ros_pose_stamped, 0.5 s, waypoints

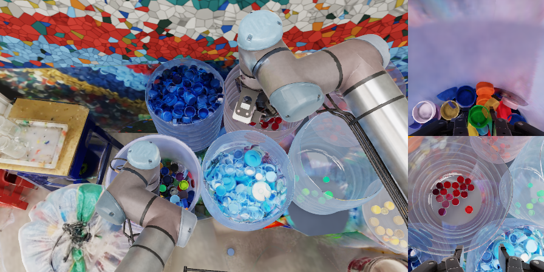R 605 -177 351, -2 -14 -99, -93 -36 7, 50. L 465 190 105, -21 18 -96, 64 77 0, 28. Camera 299 41 1005, 37 -9 -92, -23 -97 0
right_pose: {position: {x: 0.6050, y: -0.1766, z: 0.3512}, orientation: {x: 0.824, y: -0.561, z: 0.032, w: 0.065}}
right_gripper: {position: 0.0497}
left_pose: {position: {x: 0.4649, y: 0.1904, z: 0.1053}, orientation: {x: -0.339, y: -0.931, z: -0.049, w: 0.130}}
left_gripper: {position: 0.0283}

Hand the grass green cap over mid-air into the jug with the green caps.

right_pose: {position: {x: 0.5695, y: -0.1070, z: 0.3630}, orientation: {x: 0.815, y: -0.513, z: -0.247, w: -0.103}}
right_gripper: {position: 0.0505}
left_pose: {position: {x: 0.4779, y: 0.1518, z: 0.2004}, orientation: {x: -0.271, y: -0.959, z: 0.021, w: 0.081}}
left_gripper: {position: 0.0000}
